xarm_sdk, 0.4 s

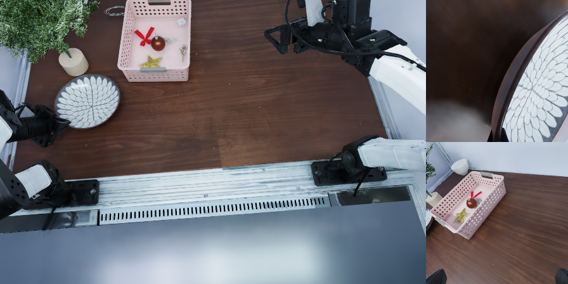R 314 -219 241, 65 61 -46, 52 -79 -31, 94. L 207 397 43, 49 -39 -78, 62 -48 62, 2. Camera -231 -8 843, 39 -2 -92, -8 -100 -1
right.set_servo_cartesian([313.6, -219.2, 241.5, -145.8, -56.2, 4.0])
right.set_gripper_position(846)
left.set_servo_cartesian([206.9, 397.0, 42.8, 141.3, 0.8, 51.9])
left.set_gripper_position(22)

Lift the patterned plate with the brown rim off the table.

right.set_servo_cartesian([313.7, -219.1, 241.6, -145.8, -56.3, 4.0])
left.set_servo_cartesian([193.5, 395.7, 81.8, 141.1, 0.9, 50.7])
left.set_gripper_position(0)
